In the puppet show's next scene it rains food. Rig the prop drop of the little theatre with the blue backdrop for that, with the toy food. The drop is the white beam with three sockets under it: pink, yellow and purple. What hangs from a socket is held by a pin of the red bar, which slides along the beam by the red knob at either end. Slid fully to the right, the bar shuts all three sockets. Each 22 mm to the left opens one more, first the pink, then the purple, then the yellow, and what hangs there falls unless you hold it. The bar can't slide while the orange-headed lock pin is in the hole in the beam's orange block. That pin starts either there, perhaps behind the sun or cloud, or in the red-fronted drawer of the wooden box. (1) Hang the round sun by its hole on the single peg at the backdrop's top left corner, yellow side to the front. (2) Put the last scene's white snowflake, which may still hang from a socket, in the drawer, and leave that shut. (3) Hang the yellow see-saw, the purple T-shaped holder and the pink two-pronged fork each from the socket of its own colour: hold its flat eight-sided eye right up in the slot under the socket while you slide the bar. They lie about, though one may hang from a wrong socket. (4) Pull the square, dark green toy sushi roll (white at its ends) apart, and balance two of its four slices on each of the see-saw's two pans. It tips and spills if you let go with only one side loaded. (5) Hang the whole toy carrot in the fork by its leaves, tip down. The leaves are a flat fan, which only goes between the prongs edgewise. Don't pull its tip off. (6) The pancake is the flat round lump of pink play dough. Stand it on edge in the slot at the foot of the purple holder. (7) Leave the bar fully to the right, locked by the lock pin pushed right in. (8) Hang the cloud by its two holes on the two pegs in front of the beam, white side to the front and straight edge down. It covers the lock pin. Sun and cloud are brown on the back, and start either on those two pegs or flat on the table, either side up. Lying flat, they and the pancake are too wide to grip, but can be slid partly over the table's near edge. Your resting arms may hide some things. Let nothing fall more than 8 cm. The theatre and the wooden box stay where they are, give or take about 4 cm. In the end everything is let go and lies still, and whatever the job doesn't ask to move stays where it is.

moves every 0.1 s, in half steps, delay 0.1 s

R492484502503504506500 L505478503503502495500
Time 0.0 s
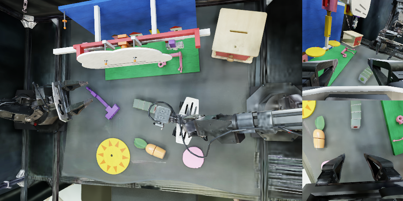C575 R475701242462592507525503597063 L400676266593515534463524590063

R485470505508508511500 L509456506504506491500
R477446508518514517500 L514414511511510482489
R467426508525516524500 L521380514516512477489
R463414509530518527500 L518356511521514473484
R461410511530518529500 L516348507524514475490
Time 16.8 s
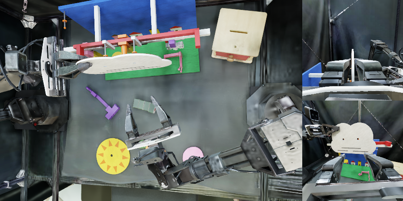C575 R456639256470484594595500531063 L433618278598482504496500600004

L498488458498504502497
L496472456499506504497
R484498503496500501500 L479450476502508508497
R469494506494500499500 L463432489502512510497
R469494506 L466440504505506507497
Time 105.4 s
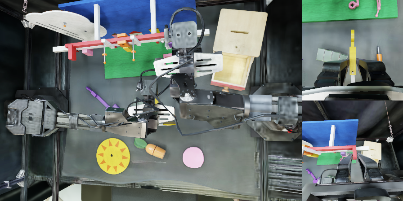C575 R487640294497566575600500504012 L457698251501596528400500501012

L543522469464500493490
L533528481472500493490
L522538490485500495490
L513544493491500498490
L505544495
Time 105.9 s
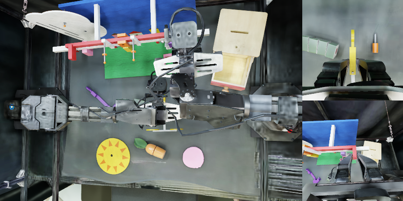C575 R487640294497566575600500504012 L462705246501600508400501500012

L504540497
L506534501
L508526500
L508522500
L508520500
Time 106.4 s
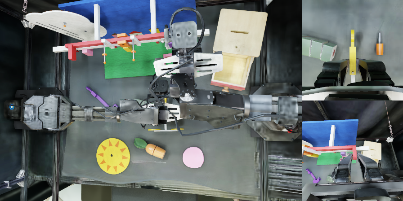C575 R487640294497566575600500504012 L462712246501600507400501501012

L508518500
L508516500
L508518500
L506518501
L506512501
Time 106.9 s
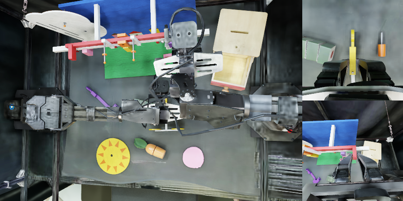C575 R487640294497566575600500504012 L462715246501600507400501501012

L506508501
L506506499
L506506499
L506506499
L506506499
L506506497
L506506499
L506506499
L506506499
L506506499
L506506499
L506506497
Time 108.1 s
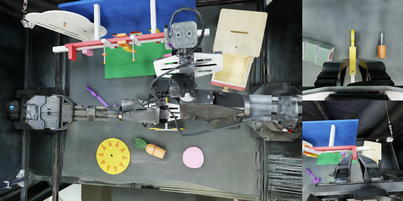C575 R487640294497566575600500504012 L462715246502600507400502500012

L504504497
L504504497
L504504497
L504504497
L504504497
L504504497
L502504498
L502504498
L502504500
hold
L502504498
L502504500
R502500498500500500523 L502504500500500500540
R502500500500502500523 L502504500500500500540
R500500500500502502519 L502498500500500500533
L504490499500500498513
L502490500
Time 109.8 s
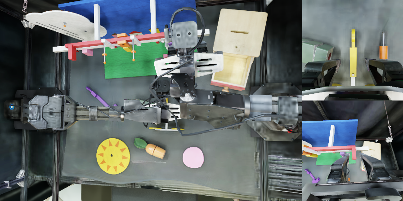C575 R488640295497566575600499504034 L462717246501600506400501500052

L504488501
L504488501
L502488502
L504488501
L502488502
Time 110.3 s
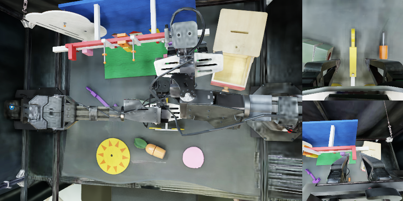C575 R488640295497565576600500504034 L462717246501600506400501500052

R499486484 L508460498
R500470469 L512432498501500494500
R498462456504500501500 L508410490501502494500
R495460452509498502500 L505394483500504492500
R495470464507498503500 L506404487500504492500
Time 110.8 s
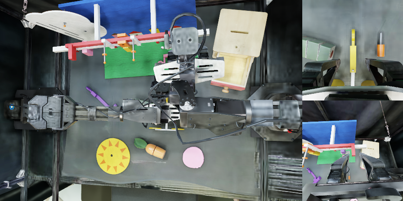C575 R488636290498565576600500503034 L462712245500600506400500500052

R493490473514500499500 L492414467500510492500
R494504479522502498500 L477422454501514494500
R494510481522500496500 L475430454501512494500
R492520481522500498500 L469434445499514496500
R493526485526500499500 L465440444499514496500
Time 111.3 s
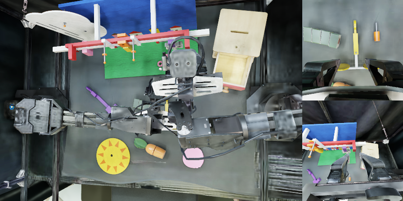C575 R487635285498555583600500502034 L459700238502600506400502506052

R491532483528500499500 L461436434499516494500
R491522487520498498500 L472448450499512494500
R490524490522498498500 L470448451501512494500
R490532492526500499500 L465448448501512494500
R488538488530500498500 L460440442500514492500
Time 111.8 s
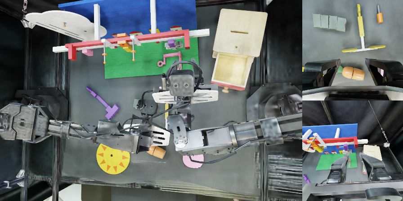C575 R485641282498540592600500502034 L452693227503600506401502515052

R484542489536498497500 L458438443503514493500
R482548489542498498500 L456440451507510493500
R480552492546498497500 L456438482513504493500
R480554490546496497500 L455434509519500494500
R482548491542498498500 L457434539524494495494
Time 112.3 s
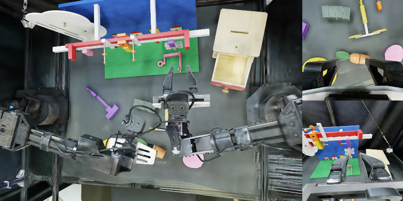C575 R481651281498512599600501502034 L444684218507599510403504523052

R486540492536498497500 L458436555524492495494
R489534494532498498500 L457438563524492495500
R495522495522498498500 L470454544516494497500
R500516498520500498500 L470454546514494497495
R498514502522500500500 L468452555516492499495
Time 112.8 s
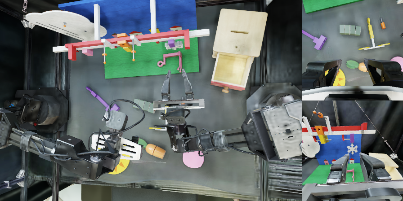C575 R478660279496488599600499504034 L436673228507596526402502520045

R499516506527502501500 L460446569518490499500
R502512508518502499500 L470456555514492497500
R505504515514502499500 L467456553516494497500
R504498520512502500500 L464454558518494499500
R505496526514502499500 L458446567520492498500
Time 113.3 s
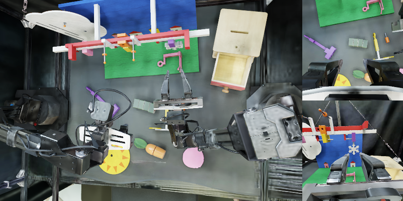C575 R476662281495475597600500505034 L430665239506593537401500515042

R506496519510502498500 L469458553514494499500
R507494517506502499500 L467458553516494499493
R507490517 L464456558518494499493
R506490521 L458446567522492498500
R508490519500504502500 L469460553516494499500
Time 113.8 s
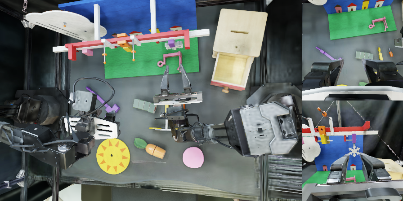C575 R476662284494471596600499505034 L424658249505588547401500511036

R506492511 L469460553516494499500
R505494503 L464456558518494499500
R502494502 L458448567520492500500
R502494502 L469460551516494499500
R502494502 L469462551516494499500
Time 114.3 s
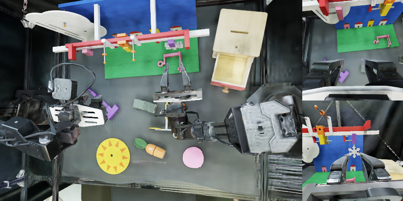C575 R476661286495471596600499505034 L417648261503582558400500506036

R502496502 L464458558518492501500
R502496502 L458450567522492500500
R504496501 L467464551516492501500
R504496501 L467466551520492500500
R504496501 L464466558525490501500
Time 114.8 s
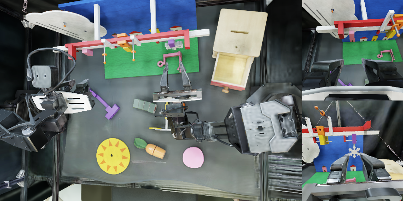C575 R476661286495471596600499505034 L411641272501574567400500502036

R504496501 L466468555522492500500
R504496501 L474482554518492501500
R502496502 L480496553518494501500
R502496502 L485510552513496502500
L490516543508498500500
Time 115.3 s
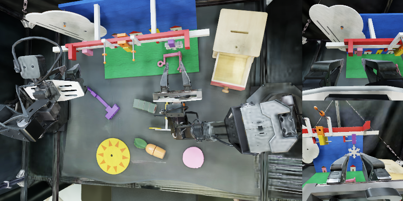C575 R476661286496471596600500504034 L406638282498566575400500498036

L495516536
L495512525
L496510521
L496508519
L496508519
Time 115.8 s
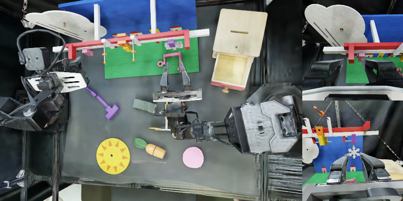C575 R476661286496471596600500504034 L406642287498565576400499498036

L496508519
L493498516504498497500
L492490510503498495500
L491490506
L495494505
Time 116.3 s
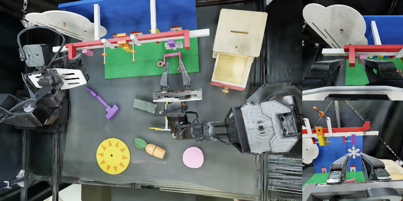C575 R476661286496471596600500504034 L405642289499565576400501498036

L495496505
L497498505
L497498505
L497498505
L497498505
L497496505
L497498505
L496498503
hold
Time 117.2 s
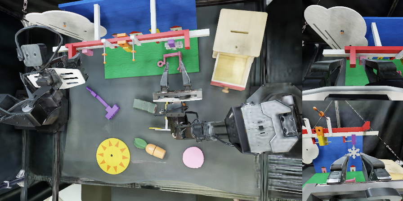C575 R476661286496471596600500504034 L405642290499564577400502498036

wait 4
R499496515
R499492529
R497486545498500500500
R497484547
R496486544498500498500
R497490535
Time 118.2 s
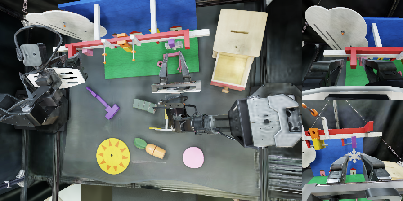C575 R476658293497472596600501503034 L404641290499564577400502497036

R495492529
R496494523
R496496519
R496498513
R496498513
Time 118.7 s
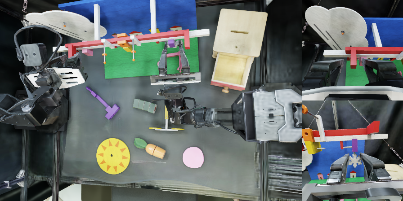C575 R476656299497472596600500503034 L404641290499564577400502497036

R496496513
R497494515
R498496511
R499498506
hold
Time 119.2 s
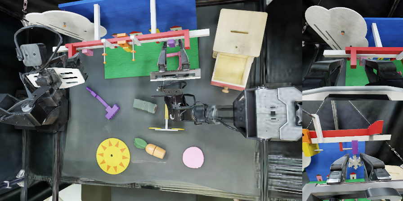C575 R475655301497472596600500503034 L404641290499564577400502497036

hold
hold
hold
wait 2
R500500500498500500466
R500500500498500500466
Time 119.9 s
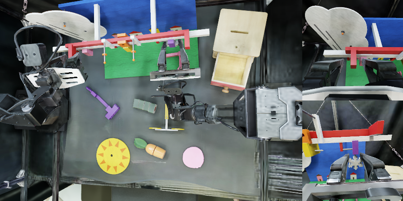C575 R475655302497472596600500504028 L404641290499564577400502497036

R500500500500500500479
R500502500500500498488
R500502500500500500488
R500502500500500500488
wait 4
R500498500
R500494500
R500496498
hold
hold
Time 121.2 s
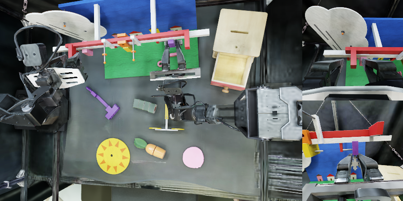C575 R475655302497473596600500504013 L404641290499564577400502497036

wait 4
L500500500500500500465
L500500500500500500465
L500500500500500500479
L500502500498500500490
L500500500500500500489
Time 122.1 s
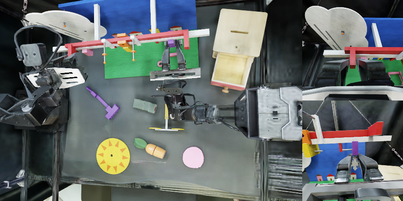C575 R475655302497473596600500503013 L404641290499564577400502497012

L500500500500498500490
L490500500
L479502498
L465500499
L461502497
L459500498
L463502497
L471500497
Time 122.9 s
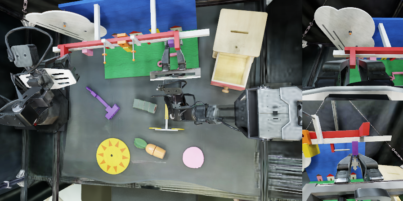C575 R475655302497473596600500503013 L398641290499564577400502497012

L477500498
L477500498
L479500498
L485500497
L485500497
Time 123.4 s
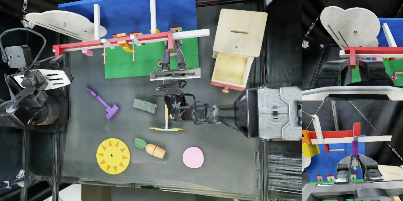C575 R475655302497473596600500503013 L394642290500563578400502498012

L485500499
L491500498
L498500498
L500500498
hold
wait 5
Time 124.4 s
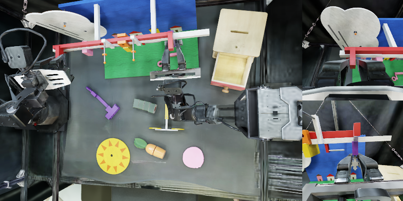C575 R475655302497473596600500503013 L394642289499563578400501497012

hold
R500516500
R500532502500500498490
R502546502
R500560502497502493490
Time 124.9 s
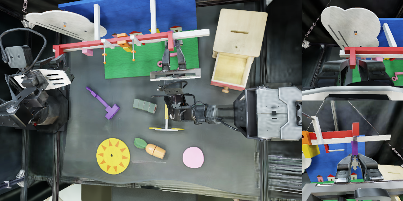C575 R476655301497472596600502504013 L394642289499563578400501497012

R502558502491504496490
R505552503484506501490
R513540504473510509490
R523532506466514513490
R531526504462516515490
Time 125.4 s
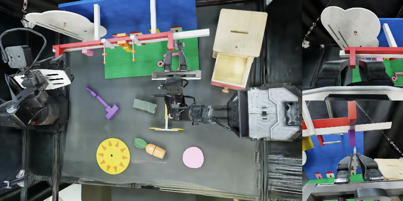C575 R477662302503481598600506498013 L394642289499563578400501497012

R540528507460518514490
R548534505458518512490
R556538506457520510490
R564538504459520510490
R570540503459520510490
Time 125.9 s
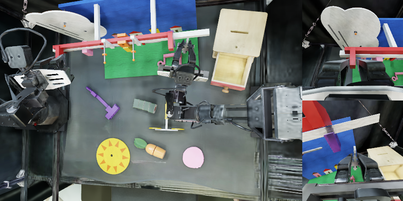C575 R487665303516510598597517482013 L394642289499563578400501497012

R571542499460520512490
R572542494458518512490
R573544488458518514490
R572544484460518514490
R572546480460518514490
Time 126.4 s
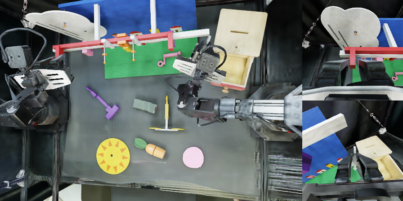C575 R502669302526540588590523463013 L394642289499563578400501497012

R569546477460518512490
R566544475460520512490
R562544472460520512490
R556542471460520512490
R549540470460520512490
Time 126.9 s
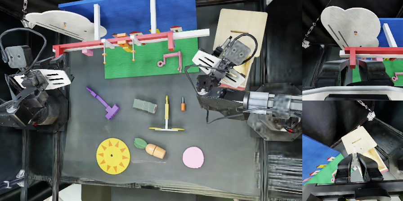C575 R516674297529566569580523444013 L394642289499563578400501497012

R539534472460520514490
R530528474458520516490
R518522476458518516490
R508516478459518518490
R500512480461518518490
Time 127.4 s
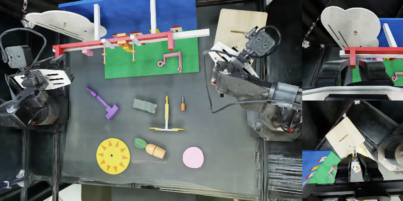C575 R524677292527586543568515428013 L394642289499563577400501497012

R495510483461520518490
R490518488462518515490
R488526490466516513490
R491538494474512505490
R493546493484506501490
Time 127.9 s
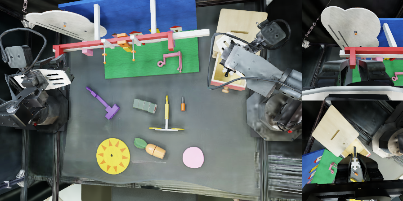C575 R525678289519597517556503417013 L394642289499563577400501497012

R495546495487502498490
R498546492489500496490
R499542496491502496490
R499540496493502497490
R499538496493502497490
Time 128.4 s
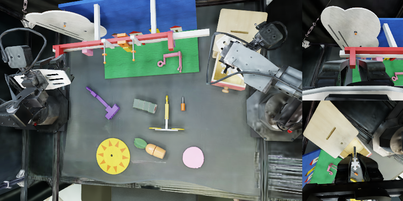C575 R525682289519597514556501417013 L394642289499563577400501497012

R499538496493502497490
R497532496493502497490
R497524496
R497516496496502499490
R499516496
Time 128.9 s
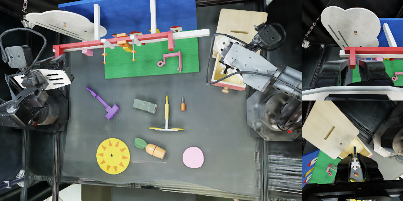C575 R525685289518597513556501417013 L394642289499563577400501497012

R499518496
R499520496
R497520496
R497520496
R497520496
R497520496
R497520496
R500514498
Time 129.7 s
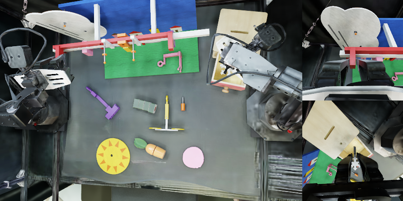C575 R524686288518598513556501417013 L394642289499563577400501497012

R500508498
R500504500
R500504500
hold
hold
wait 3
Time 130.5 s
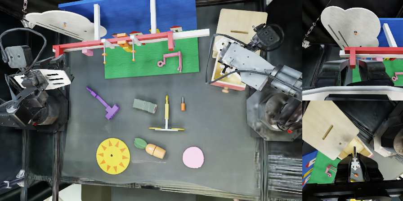C575 R524687288519598512555499417013 L394642289499563577400501497012

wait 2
R500504500499500504490
R500506498496500511490
R500518498492500514490
R498530500490500514490
R498548500493500507490
R498558498
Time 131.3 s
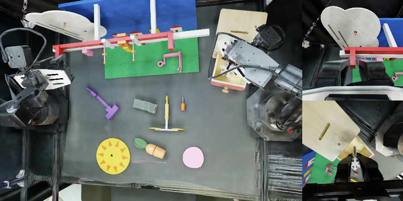C575 R525692289511599507554500416013 L394642289499563577400501497012

R500564498
R500564498
R500542498
R500536500
R502536500
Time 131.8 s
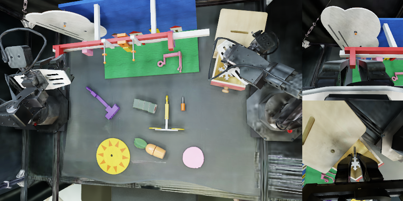C575 R524703288511599506555499416013 L394642289499563577400501497012

R502534500
R502528498
R500524500
R500520500
R500514500
